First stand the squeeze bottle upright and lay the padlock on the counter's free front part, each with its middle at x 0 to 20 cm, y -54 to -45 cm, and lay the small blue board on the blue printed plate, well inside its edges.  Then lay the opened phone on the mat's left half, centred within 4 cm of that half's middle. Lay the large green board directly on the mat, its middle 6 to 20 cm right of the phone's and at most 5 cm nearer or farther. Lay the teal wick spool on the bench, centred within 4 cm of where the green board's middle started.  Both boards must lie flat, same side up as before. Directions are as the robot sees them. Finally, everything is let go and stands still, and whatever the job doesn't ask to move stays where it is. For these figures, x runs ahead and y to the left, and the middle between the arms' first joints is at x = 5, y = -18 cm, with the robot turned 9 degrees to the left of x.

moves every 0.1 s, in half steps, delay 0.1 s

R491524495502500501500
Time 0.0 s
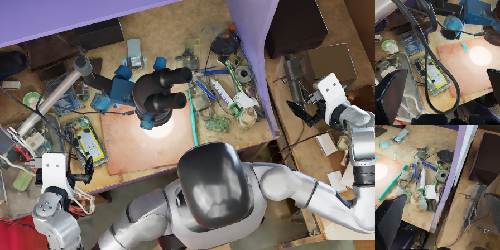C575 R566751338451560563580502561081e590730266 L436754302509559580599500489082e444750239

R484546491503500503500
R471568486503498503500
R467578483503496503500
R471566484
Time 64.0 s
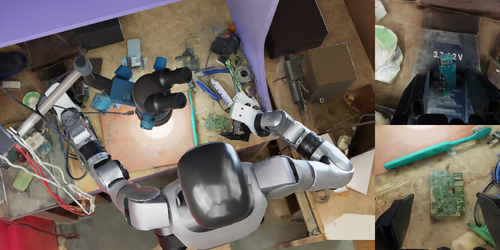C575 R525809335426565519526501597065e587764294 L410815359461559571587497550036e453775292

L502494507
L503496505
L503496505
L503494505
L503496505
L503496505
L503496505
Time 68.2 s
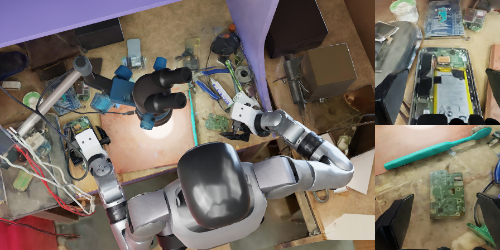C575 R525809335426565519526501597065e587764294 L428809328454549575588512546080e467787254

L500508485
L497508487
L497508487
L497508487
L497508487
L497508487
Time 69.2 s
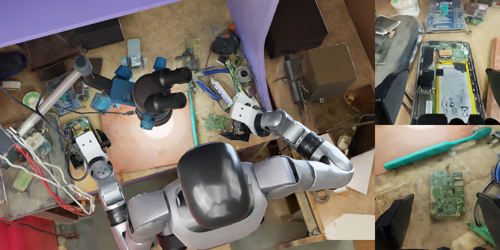C575 R525809335426565519526501597065e587764294 L428809326454550573588513546080e468786253

hold
L503508490493496496500
L504514485486496492500
L506518487486496490500
L504518493491498493500
L501518496
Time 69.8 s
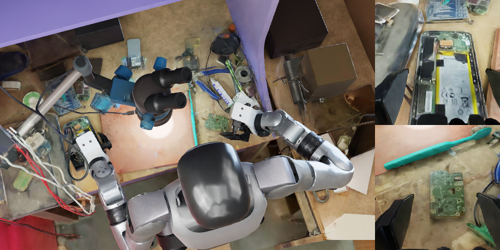C575 R525809335426565519526501597065e587764294 L429811324455556569587513547080e468787254

L501520498
L502522501
L502524499
L503522497
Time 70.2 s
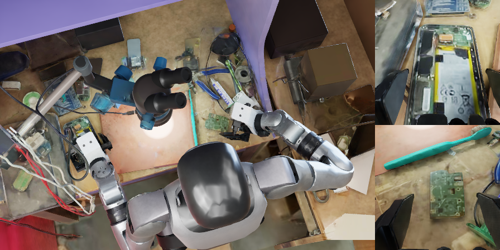C575 R525809335426565519526501597065e587764294 L429814324455557569587512547080e468787254

L504520495
L503514497
L503512497
L505512495
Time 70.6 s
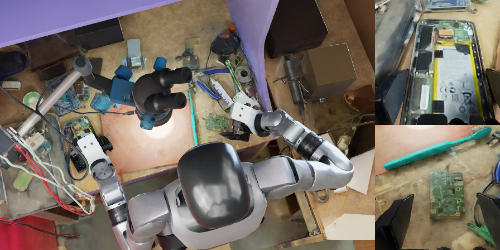C575 R525809335426565519526501597065e587764294 L429816324455556569587512547080e469787253

L505512495
L505512495497500497460
L505512495497500497460
L505510495497500497460
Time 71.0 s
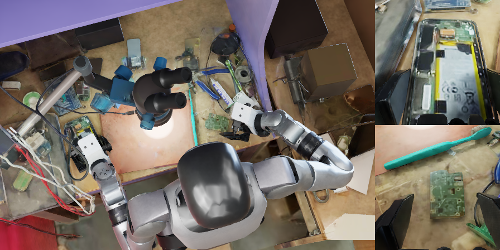C575 R525809335426565519526501597065e587764294 L429816324455556569587512547074e469787253

L505510495497500497460
L505510495497500497460
L509498498
L512486503
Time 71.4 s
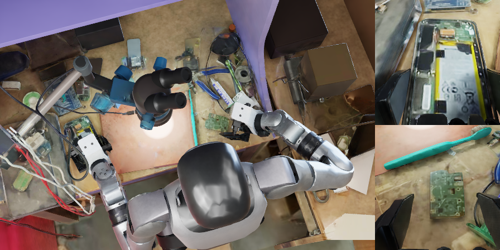C575 R525809335426565519526501597065e587764294 L429816324455556569587512547074e469787253

L513476506
L511466511
L503470511
L500482506
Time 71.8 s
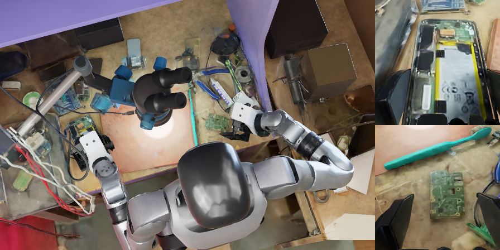C575 R525809335426565519526501597065e587764294 L431813324456559567587513547074e469787254

L499492504
L498490506
L498492506
L498492506
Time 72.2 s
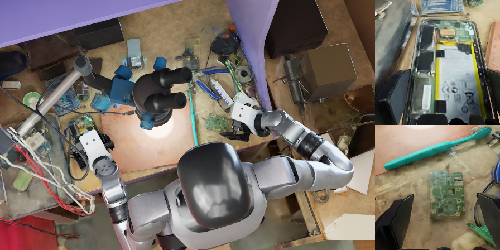C575 R525809335426565519526501597065e587764294 L432813324455559567587513547074e469787255

L498492506
L498490506
L498490506
L498492506
L498492506
L498492506
L498492506
L498492506
L498492506
L498492506
L497494503
L498496501
hold
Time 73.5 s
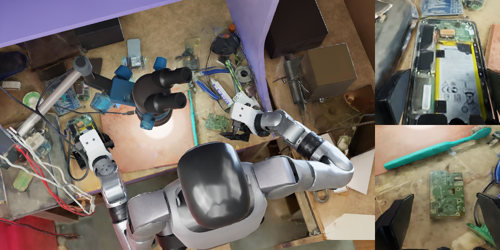C575 R525809335426565519526501597065e587764294 L431812325455558568587512547074e469787255

hold
hold
L525498501500512500490
L550498499500524500490
L574498502500536500490
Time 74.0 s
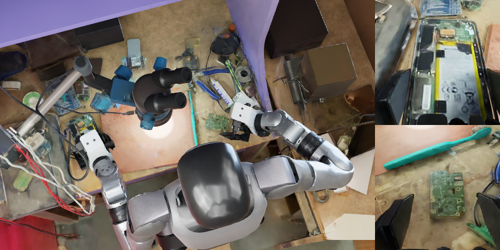C575 R525809335427565519526501597065e587764294 L433812324457558569589512545074e469787254

L586496505502540501490
L559494506501528502490
L553494504501526502490
L551498502501526502490
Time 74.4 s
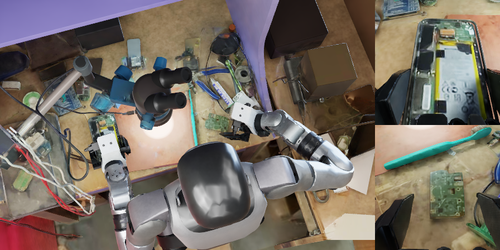C575 R525809335427565519526501597065e587764294 L445812325472558576596511526074e469785248

L554500498500526500490
L548500501502522501490
L537500500501518502490
L532502498499514502490
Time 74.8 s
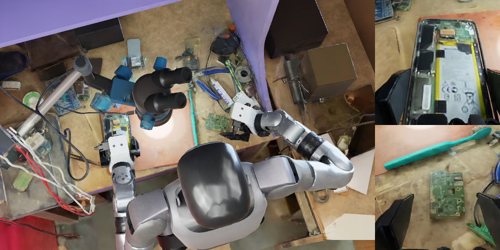C575 R525809335427565519526501597065e587764294 L454812325483558580599511513074e468783245

L521500500499510502490
L515504498500508500490
L513510497500508500490
L513512497500506500490
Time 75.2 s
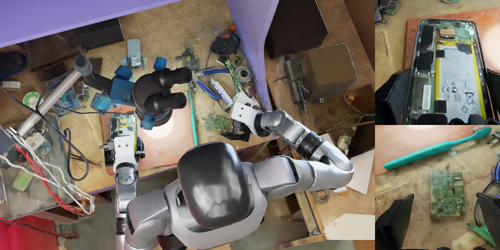C575 R525809335427565519526501597065e587764294 L457811325488557581599511507074e467782245

L507516496
L503518497
L501516496
L501512496
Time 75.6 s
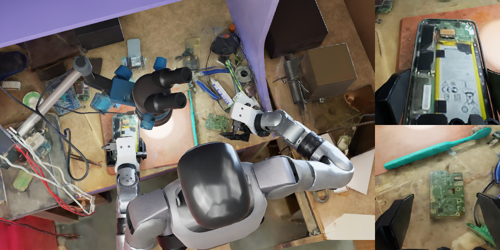C575 R525809335427565519526501597065e587764294 L458813325489557582599511505074e468782244

L503508497
L503508497
L501508496
L501506496498500501514
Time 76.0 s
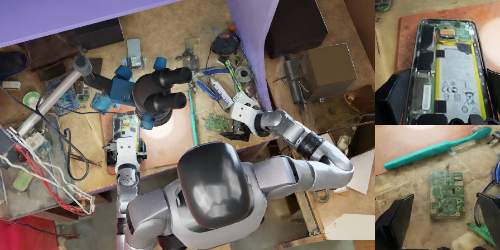C575 R525809335427565519526501597065e587764294 L458814325489557582599511505074e468782244

L501506496498500501508
L501506496498500501507
L501506496
L501506496
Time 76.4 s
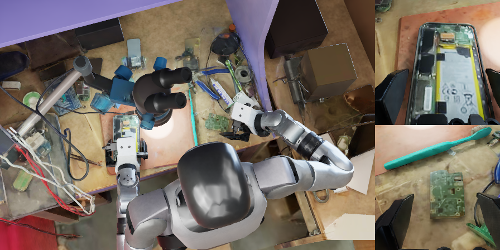C575 R525809335427565519526501597065e587764294 L458814325489556582599512505080e468782244

L501506496
L502506494
L502506494
L502506494
L502508494
L502508494
L502508494
L502508494
L502508494
L502508494
L502508494
L502508494
L502508494
L501506496
L501504498
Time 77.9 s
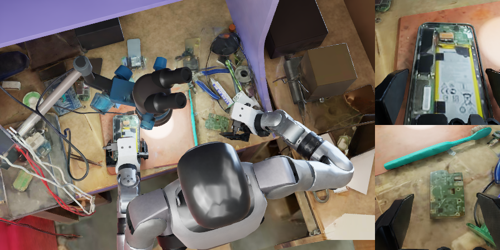C575 R525809335427565519526501597065e587764294 L459814325489556582599512505080e468782244

L499504498
hold
hold
R489512503 L496478499
R476522506 L494454500501500498500
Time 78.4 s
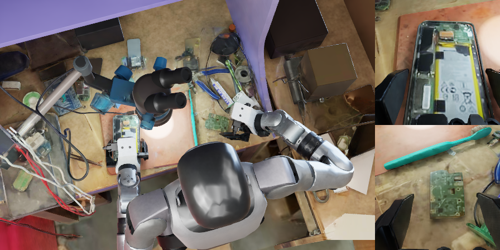C575 R524809335426565519526501597065e586764294 L458814325489557581599512505080e468782244

R474530505 L468452510513500491500
R479532502 L443468519523498486500
R485524500 L439482518524496488500
R492520500 L434488521524496490500
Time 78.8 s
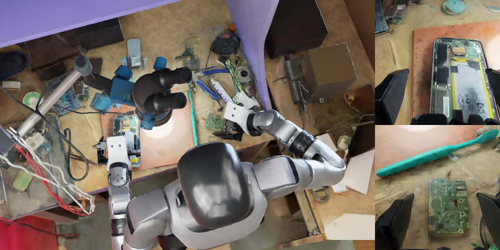C575 R520813337426565519525501597065e583768296 L453808327491552585600507506080e466782245

R496518499 L430490528525496490500
R496516499500502500500 L430492528525496490500
R494512498 L432496535521498493500
R497512497 L434498544516500496500
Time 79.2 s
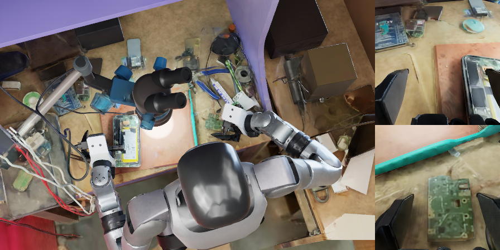C575 R519816337427565519526501596065e582770296 L442807332492540592600500508080e463783249

R499512496 L440500546513500497500
R499508496 L449504550506502500500
R499506496 L455506558503504505500
R499506496 L460506555500506506500
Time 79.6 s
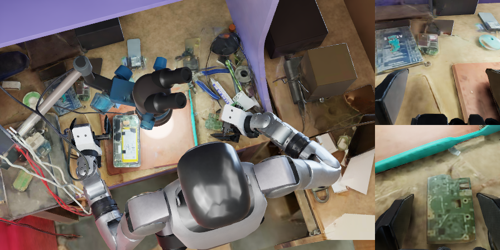C575 R519817337426565520526501596065e582770296 L433807342495533594600498506080e459784259

R499506496 L475514560495514505500
R500506494 L483514568491520504500
R500506494 L490512557491518502500
R499506496498500499460 L507518543488524499500
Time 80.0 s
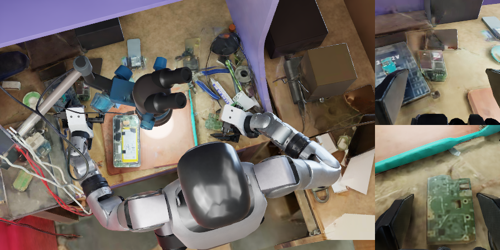C575 R519817337426565520526501596065e582770296 L430808354503534594600500496080e453782273

R500508494498500499460 L524514542485532496500
R501506496499500498460 L525508536485530496500
R501506496499500498460 L520510524487524496500
R501506496499500498460 L509506511492512500500
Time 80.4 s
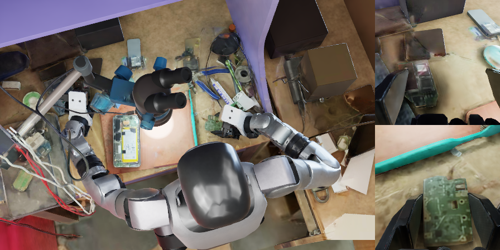C575 R519817337426564519526501597046e581770296 L435811361521542588598497479080e451777285

R501506496499500498460 L498498506
R501506496 L495490505
R503506497 L494486507
R503492497 L494486507
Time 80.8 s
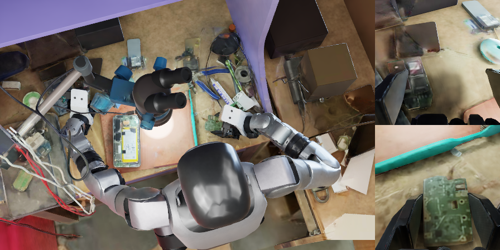C575 R519817337426564519526501597046e582770296 L436813361524545586597496475080e451775288

R501478498 L494486507
R500470500 L494484507
R496476499 L493486509
R496480499 L493486509
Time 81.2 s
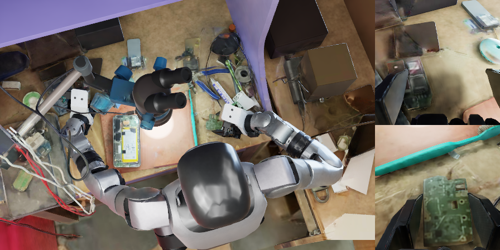C575 R519814337427566519526500597046e583769296 L436813361524545586597496475080e451775288

R496482499 L492486508
R498482499 L493484509
R498482499 L493484509
R498482499 L493482509
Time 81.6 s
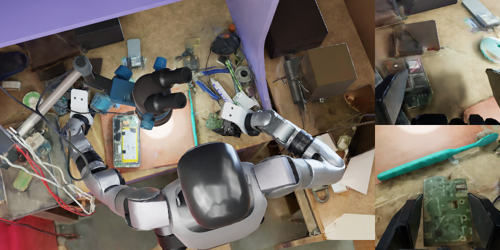C575 R519812337427566519526500597046e583768297 L436814361524546586597496475080e451775288

R498482499 L493482509
R498484499 L493482509
R498488499 L493484509
R498494499 L494486507
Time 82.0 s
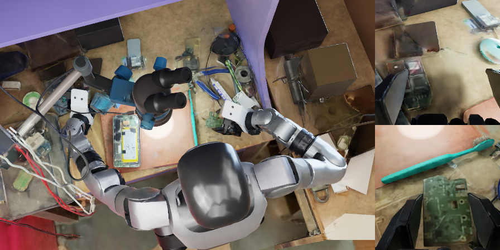C575 R519809337427566519526500597046e584767297 L436813361524545586597496475080e451775288

R498496499 L494488507
L496486507
L496488507
L496488507
L494488507
L494488507
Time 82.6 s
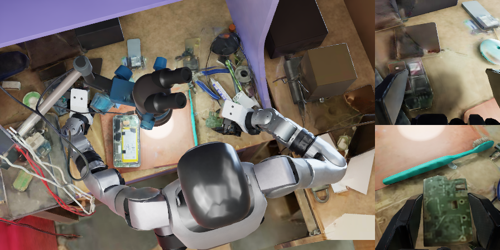C575 R519809337427566519526501597046e584767297 L436813361524545586597496475080e451775288

L494488507
L496488507
L496488507
L496490505
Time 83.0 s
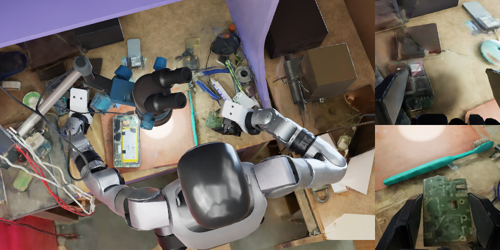C575 R519808337427565519526501597046e584767297 L436813362524545586597496475080e451775288

L497492503
L497492503
L497492503
L497492503
L497492503
L497492503
L497492503
L497492503
L497492503
L497492503
L499492504
L499494504
L499494504
L498496501
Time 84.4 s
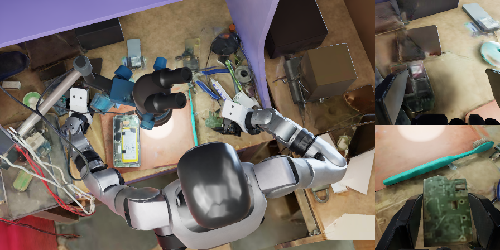C575 R519808337427565519526501597046e584767297 L436812362524545586597497475080e450775288

L498496501
R477500492 L497496503
R457500482500496500490 L497496503
R436504470498494499490 L498496501
R430508462498492499490 L499494502
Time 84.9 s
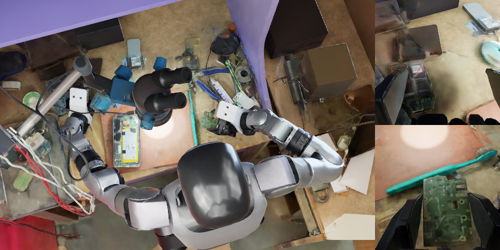C575 R514808336426565519525500597046e582769299 L435812362524545586597496475080e450775288

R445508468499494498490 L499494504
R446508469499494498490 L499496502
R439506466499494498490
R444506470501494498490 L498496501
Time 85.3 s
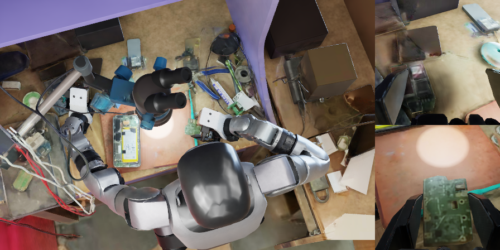C575 R503808331425564516522501598046e575774302 L436812362524545586597497475080e450775288

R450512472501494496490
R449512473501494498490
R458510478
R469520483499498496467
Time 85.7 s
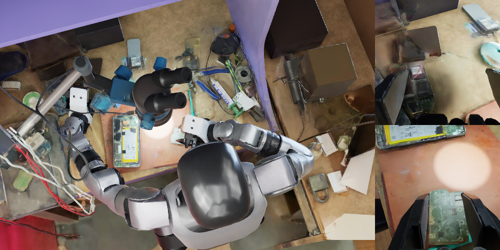C575 R493808326424564514519501598023e567779304 L436812362524545586597497475080e450775288

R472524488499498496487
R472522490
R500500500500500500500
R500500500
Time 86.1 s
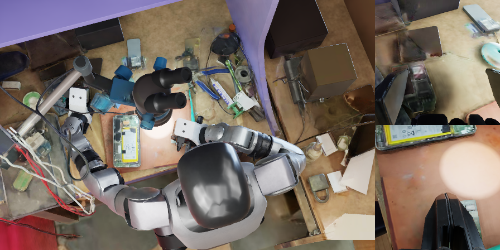C575 R489811325426566513519501598000e563781304 L435812362524544586597497475080e450775288

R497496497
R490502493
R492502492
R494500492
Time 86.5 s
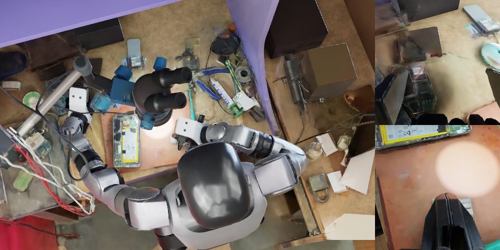C575 R490811326426566515520500598000e564780304 L435812362524544586597497475080e450775288

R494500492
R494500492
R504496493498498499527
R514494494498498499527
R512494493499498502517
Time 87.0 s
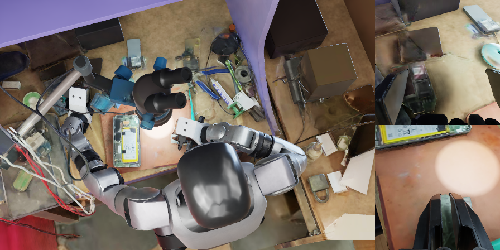C575 R491811326426566515520500598016e564780304 L435812362524544586597497475080e450775288

R511494491499498502529
R508492492499496504527
R510492493499496502514
R506492493
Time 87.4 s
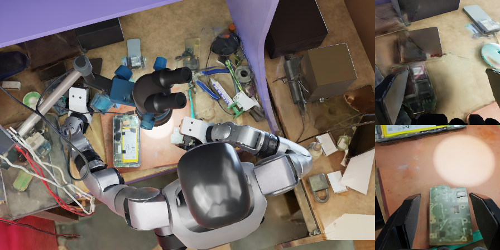C575 R494811326427566515520500598051e567779303 L435812362524544586597497475080e450775288

R507492491497498503517
R508494492497498503517
R506496493499498502509
R500496494
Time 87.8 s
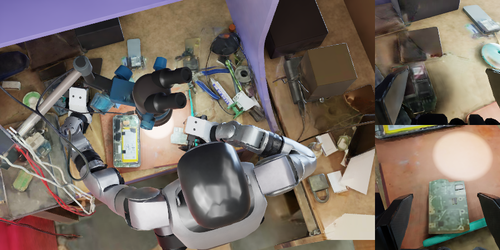C575 R496810326427566514519501598068e570778303 L435812362524544586597497475080e450775288

R498498493
R496498493
R495498495
R495500495
